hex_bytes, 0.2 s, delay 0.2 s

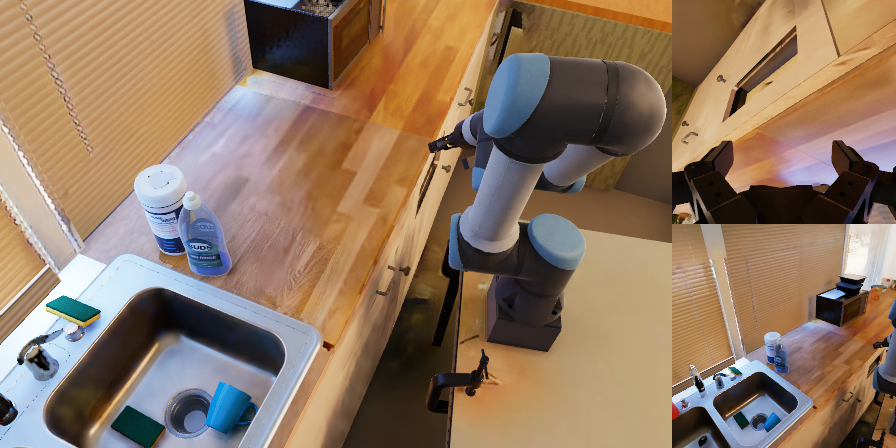R 290 905 1060, -22 77 60, -93 2 -38, 85. Camera 1268, 0 75 66, 100 0 0

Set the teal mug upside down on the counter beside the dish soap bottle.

7D488A82F7DB84F844002
